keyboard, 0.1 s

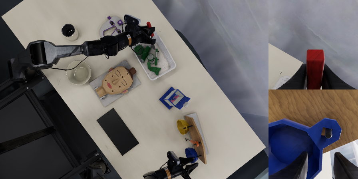R 284 1071 -299, 92 26 28, 37 -79 -49, 28. L 75 957 309, 71 48 51, 70 -50 -51, 14. Camera 1175, 0 100 4, 100 0 0

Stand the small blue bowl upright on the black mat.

R> a1 x1 L> x14
